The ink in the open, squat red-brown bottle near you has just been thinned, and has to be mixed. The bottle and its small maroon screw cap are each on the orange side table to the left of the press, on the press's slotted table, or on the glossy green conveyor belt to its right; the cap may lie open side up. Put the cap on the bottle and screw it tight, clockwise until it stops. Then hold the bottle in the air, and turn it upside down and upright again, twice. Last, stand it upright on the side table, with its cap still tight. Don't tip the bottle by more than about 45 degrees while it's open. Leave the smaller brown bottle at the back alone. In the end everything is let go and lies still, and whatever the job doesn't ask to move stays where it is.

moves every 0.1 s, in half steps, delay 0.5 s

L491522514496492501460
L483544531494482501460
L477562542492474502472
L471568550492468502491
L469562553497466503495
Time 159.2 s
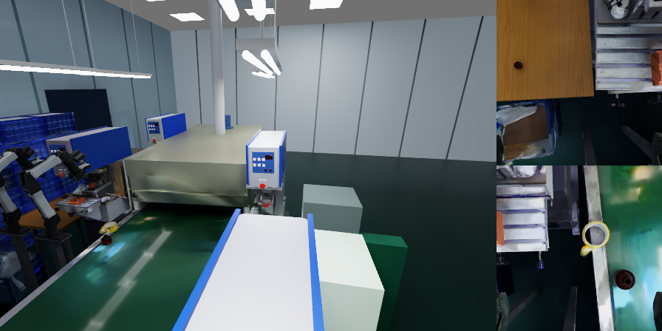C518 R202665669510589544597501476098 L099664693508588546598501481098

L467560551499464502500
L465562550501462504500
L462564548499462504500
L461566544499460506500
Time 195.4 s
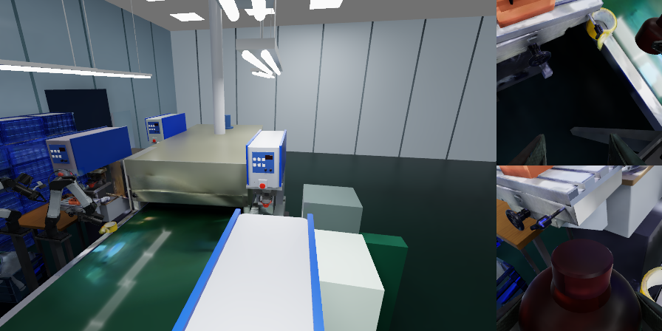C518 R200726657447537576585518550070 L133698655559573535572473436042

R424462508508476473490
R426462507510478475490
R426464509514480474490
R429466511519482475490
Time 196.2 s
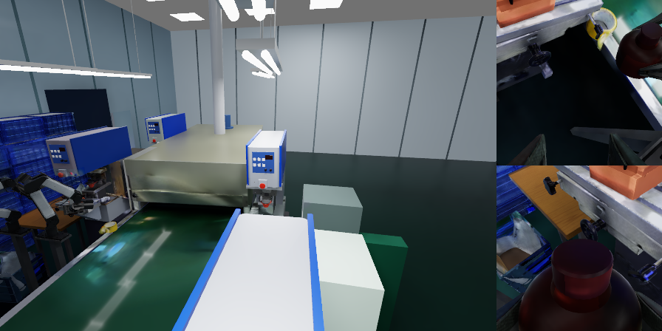C518 R171716656433549555568513572070 L133698655559573535572473436042

R463472535532494488490
R466468545537496489490
R457468543541492490490
R472458548543498492490
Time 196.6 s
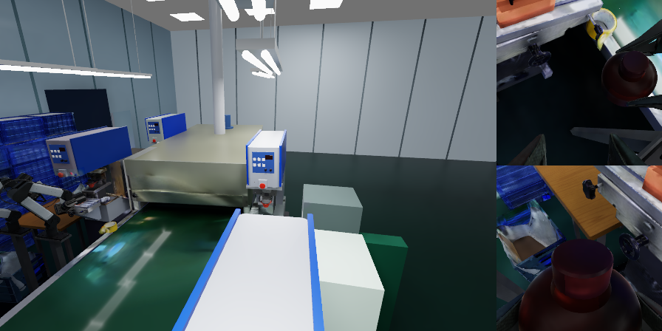C518 R157715653429553546559510580070 L133698655559573535572473436042

R480452554544502494490
R481450558546502495490
R476448555547500497490
R478446555549500499490
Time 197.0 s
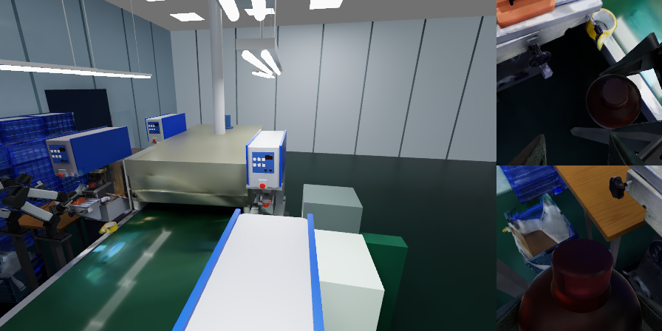C518 R149718651427555540554513583070 L133698655559573535572473436042

R480440556549500499490
R480436556551500500490
R478434555551498500490
R478434553551498500490
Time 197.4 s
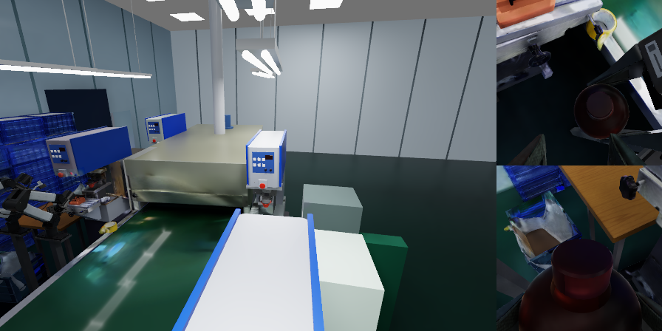C518 R146720651427556539555513582070 L133698655559573535572473436042

R481432552551498500490
R487432550551498500490
R489430550552498502490
R488430546549498501490
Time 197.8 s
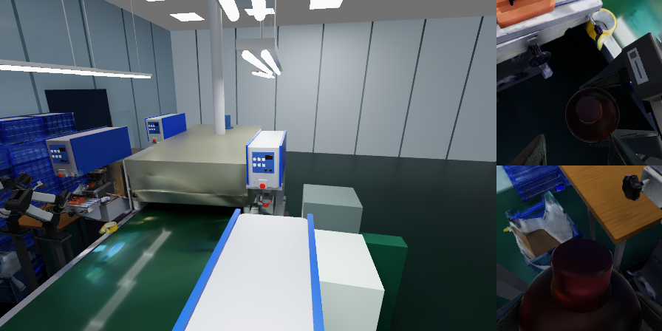C518 R144721653428556540556513582070 L133698655559573535572473436042

R488432544549498501490
R488430544549496501490
R492434543548496501490
R495444540542498502490
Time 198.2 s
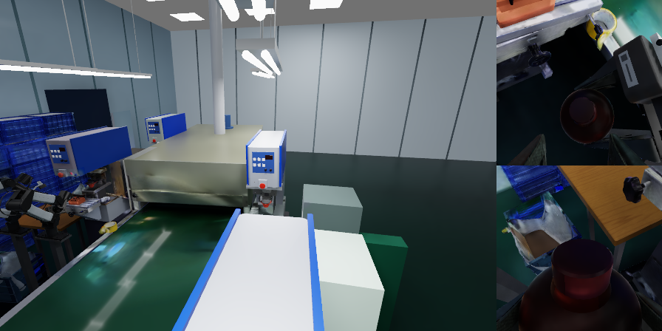C518 R143721653428556541556513582070 L133698655559573535572473436042

R496452536535498502490
R497462530529498501490
R497470523521498501490
R498478517516500500490
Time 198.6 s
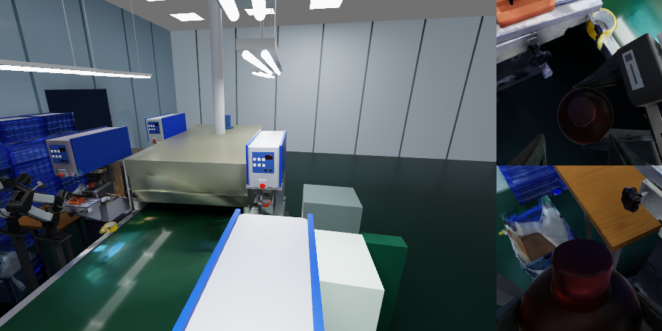C518 R142719655428554544555507583070 L133698655559573535572473436042

R498484511513500501490
R500488508508500500490
R501496504
hold
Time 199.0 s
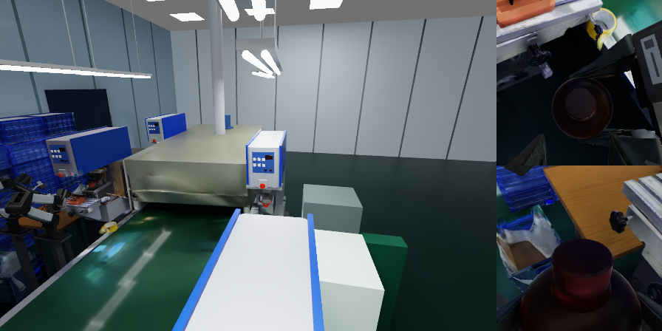C518 R142715658428549549555499583070 L133698655559573535572473436042

hold
hold
hold
hold
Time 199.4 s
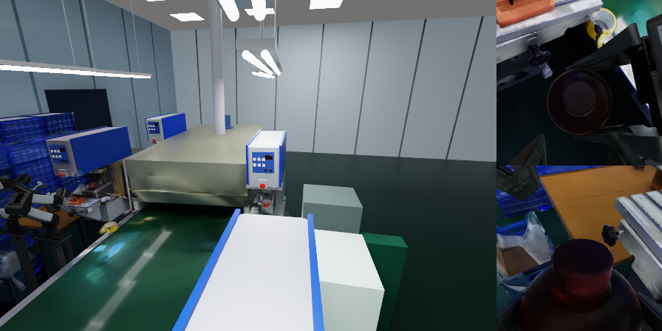C518 R142712659427546551555494583070 L133698655559573535572473436042

hold
R500502500496498501490 L513500513
R498500500496496501490 L522500522500502500500
R498496500498494500490 L525500527
R496492501500494502490 L524498531505502497500
R496486501504494501490 L521496530509502496500
R496482501504494501490 L521498526509502496500
R496480501506494501490 L517500521510502498500
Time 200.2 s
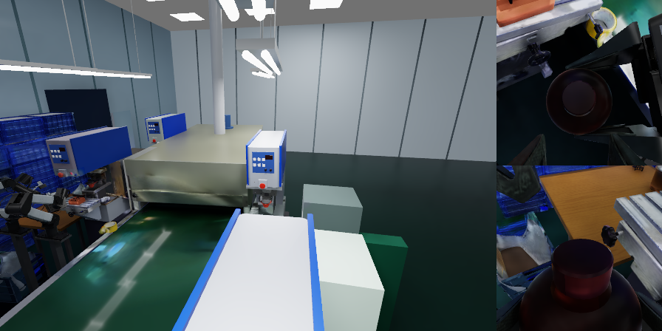C518 R142713659427546551555495583070 L134699656559574532571472436042

R497480503504496501490 L514506515508502498500
R497484503504496501490 L511514512506500499500
R498490500 L509522510504500499500
L508526508
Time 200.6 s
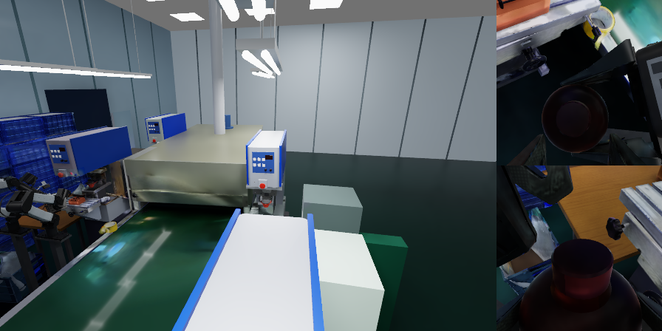C518 R141715659427548549554498584070 L137699659559574531570471435042

L506520509
L504512509
L502508508
L502508508
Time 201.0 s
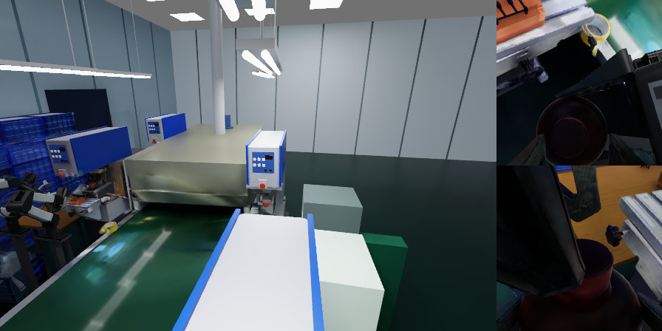C518 R141712659426547548552496585070 L139699660561572532568472433042

L502508508
L502508508
L501508506
L501504504
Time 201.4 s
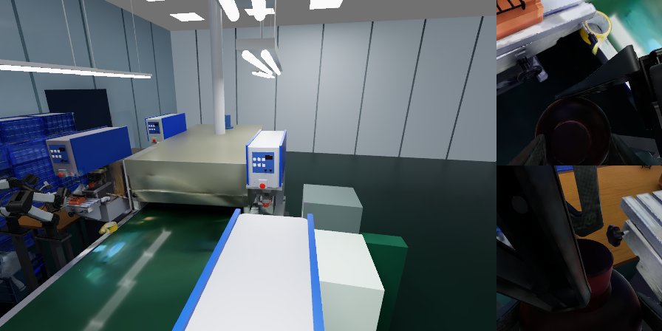C518 R141713659426547548552496585070 L140701660561573531568472433042

hold
hold
hold
hold
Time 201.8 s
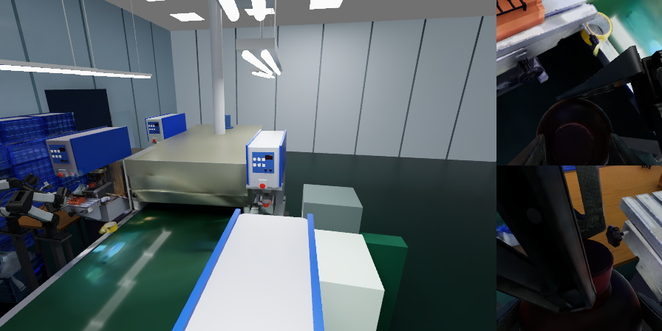C518 R141712659426547548552496585070 L140701661561572532568472433042

L500502500500502500479
L500500498500502500479
L500502498500502500489
L499502496498502500495
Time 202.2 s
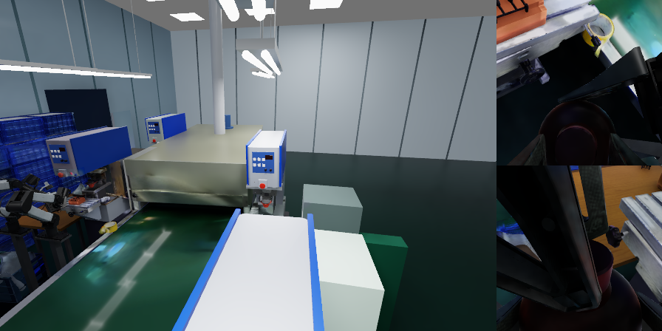C518 R141712659426547548552496585070 L140702661561572533569473433042

L499502496498502500495
L499502496498502500495
L503512495500502500505
L506524492
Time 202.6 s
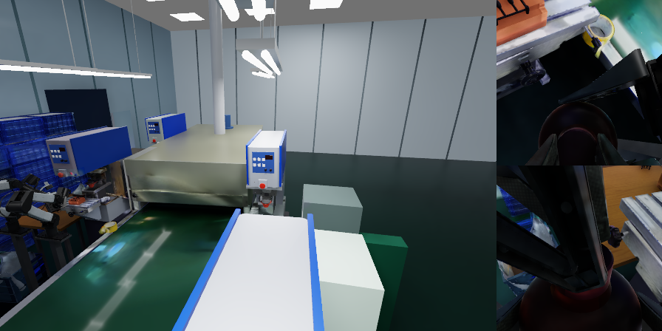C518 R141712659426547548552496585070 L140702661561572533569473433027

L505524495
R499496502 L501518496
R495492503503490503490 L505512497500514502500
R494490501501482506490 L511510495504530501500
R492488502500474508490 L513506495508544498500
R489482496500468508490 L517502492511552495500
R487480491500466510490 L513496487513558493500
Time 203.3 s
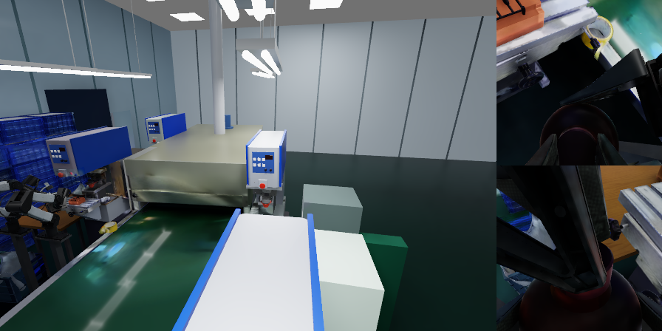C518 R142714659427549548554497584070 L141703661562571534568473431027

R485478487501464512490 L508492482515562492500
R482478484497462515490 L505494478515564492500
R483482479495462515490 L500498473513564493500
R484484475494464516490 L499502469513564493500
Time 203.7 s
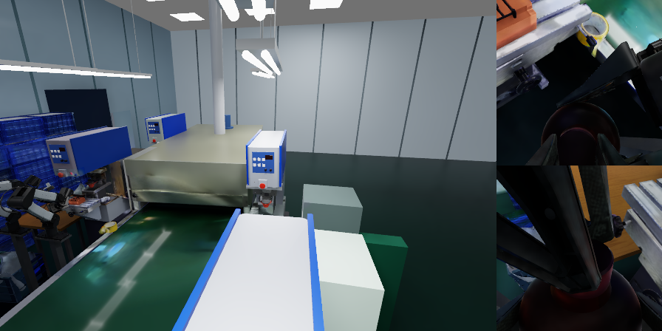C518 R143715660425551542549501587070 L142705663566570528558476422027

R483482473492464516490 L498502467511564493500
R482482469490464517490 L498502466511564493500
R482480467486466520490 L496502468511562493500
R481480465484468520490 L494502466511560493500
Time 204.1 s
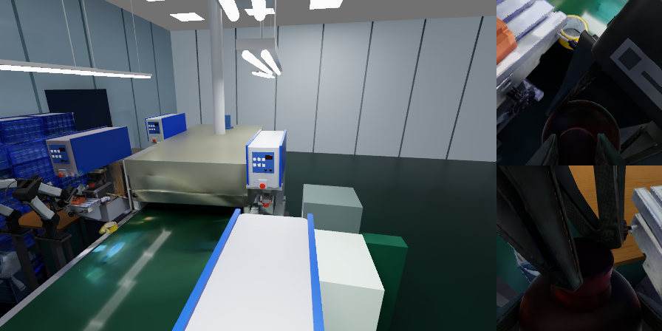C518 R143715662420551531537501593070 L142704664574566515535482408027

R481478463481470523490 L492500467511560493500
R482478461478470522490 L492500467509558494500
R482476461476472522490 L492498465507558494500
R484476459475474523490 L489498463505558497500
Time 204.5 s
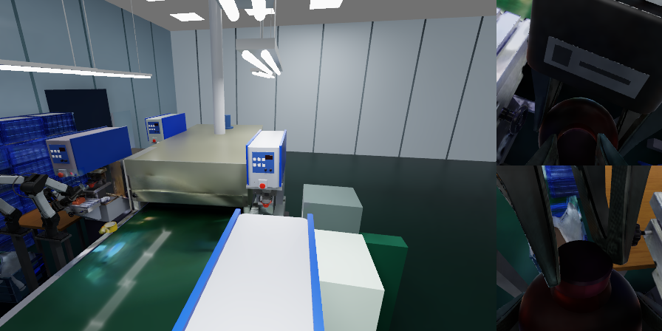C518 R143715663417553518521501598070 L143705664577564498506489401027

R485476456472474521490 L487500464507560496500
R485476454472482519490 L489492462506546499500
R485476452473488517490 L490484459504534501500
R486476452473494515490 L488486460501524504514
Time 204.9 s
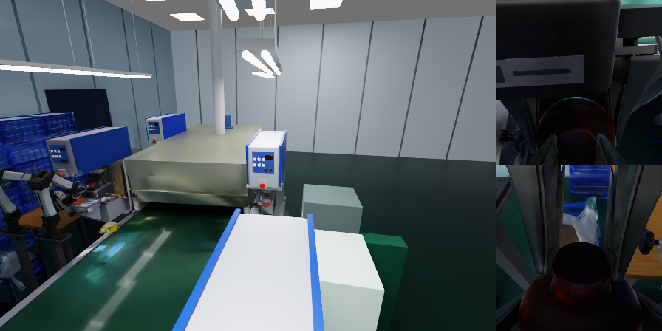C518 R143716663415552504506502600070 L143705664577562483480498402027

R487480454470498513490 L489490463497518507510
R487482456470498511490 L490492467495512505505
R489488453467500508490 L492490475493506506500
R492490457467500508490 L492490477491504504500
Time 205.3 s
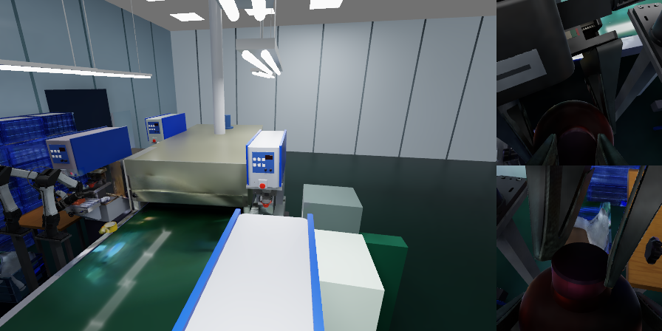C518 R143715664413549496496502600070 L143704664575560472463503407027

R493494461470500505490 L492488477491504504500
R496496464472500503490 L495488481491502504500
R497496472482508500490 L493476487489486505513
R499498478487514499490 L490466494487472505513
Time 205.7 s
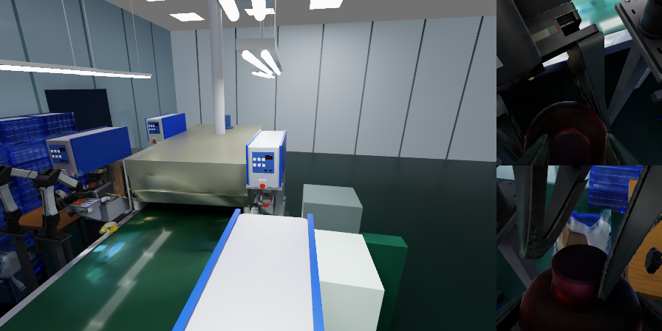C518 R142713663412546495494501600070 L142704662573561469457506410037

R499496486493514497490 L491468498488470503507
R500490502503518497490 L494478501482462504500
R502492510507524496490 L497488505478454503500
R504496509507528496490 L499496506476446504500
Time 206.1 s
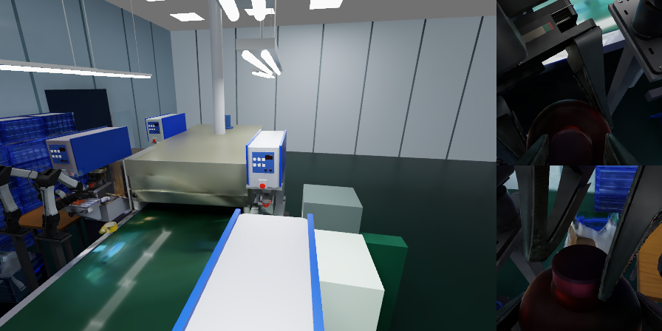C518 R141713660410544491495509599070 L142703660571562467456503410043

R505496513509530496490 L502500510478442503500
R505494521511530495490 L504502516478440501500
R506494523511532495490 L505504519478438501500
R506492527512532497490 L505504521478438501500
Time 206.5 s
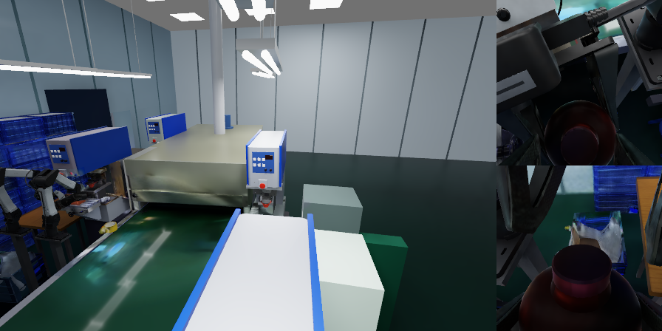C518 R140713657410544496502512599070 L140698659573563475469499405049

R506494527513532495490 L504504524480438503500
R507494529513532495490 L504506524480440503500
R507494531515532492490 L502506526480438503500
R510496535514534490490 L503508528481438505500
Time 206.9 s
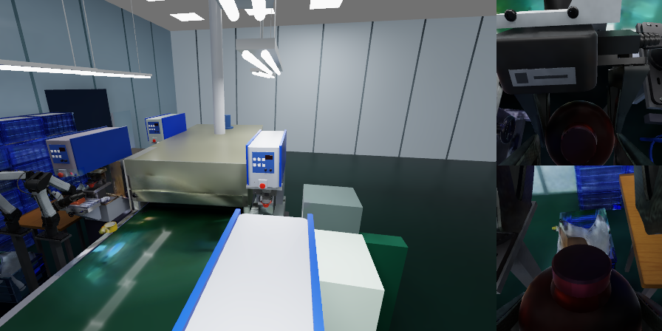C518 R140713655411546509514509599070 L140698658576564490495491401049

R513496538516534490490 L501506531482436504500
R514496540518536490490 L502506533482436504500
R514494542518538488490 L498504535484434504500
R516490543518530490490 L500508535490448500500
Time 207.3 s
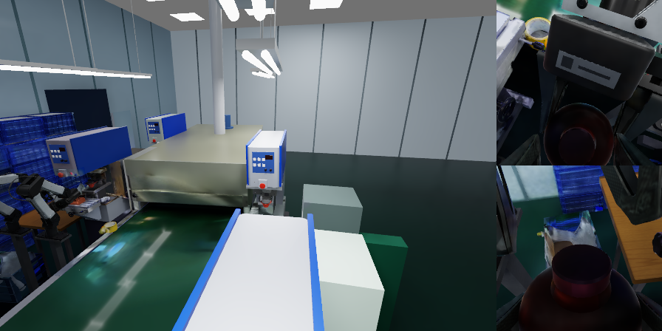C518 R139713654413544521527508596070 L139698657575566505522482404049

R517484547518524490490 L500510535496462499500
R517484547517520492490 L504514534500474498500
R516486541519516491490 L507514531503484497500
R516486539519512491490 L511514528505490495500
